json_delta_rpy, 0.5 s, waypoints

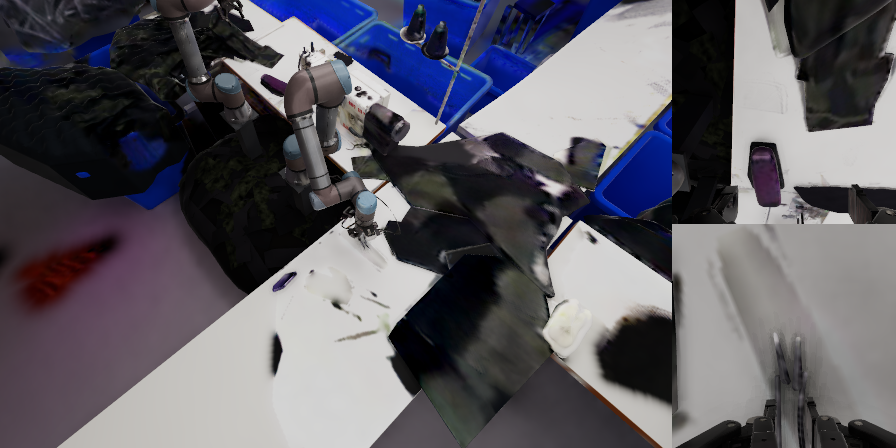R -16 -738 27, 0 0 -100, -92 40 0, 26. L 301 610 257, 10 -57 -82, 98 17 -1, 87. Camera -502 -1123 1360, 30 34 -89, 74 -67 -1

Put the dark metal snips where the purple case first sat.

{"right": {"position": {"x": 1.1, "y": 2.4, "z": -9.4}, "rotation": {"roll": -0.1, "pitch": 0.0, "yaw": 0.0}, "grip": 0.53}, "left": {"position": {"x": 0.1, "y": 0.2, "z": -0.2}}}
